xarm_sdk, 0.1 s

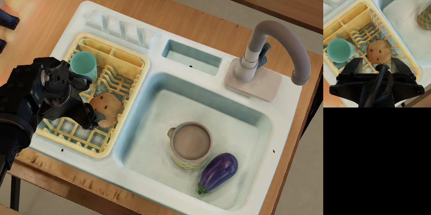R 291 19 105, 23 -16 -96, -62 -78 -1, 50. Camera 120 -164 741, 30 11 -95, 35 -94 0
arm.set_servo_cartesian([291.0, 19.3, 105.4, -179.2, -16.2, -38.8])
arm.set_gripper_position(850)

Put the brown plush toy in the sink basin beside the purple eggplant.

arm.set_servo_cartesian([290.7, 16.6, 94.5, -179.2, -15.8, -39.5])
